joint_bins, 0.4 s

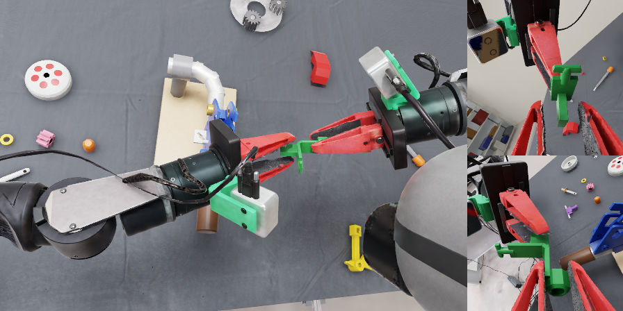R joints 45 133 -38 -3 -31 46, 287 -15 341, -4 86 -50, 79 -28 -55, 16. L joints -17 123 -25 107 24 -30, 281 36 333, 29 -96 -2, -61 -17 -77, 26. Camera 153 198 700, 31 -25 -92, -10 -97 24

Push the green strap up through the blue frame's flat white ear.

128 128 128 128 128 128 0 128 128 127 130 125 127 63
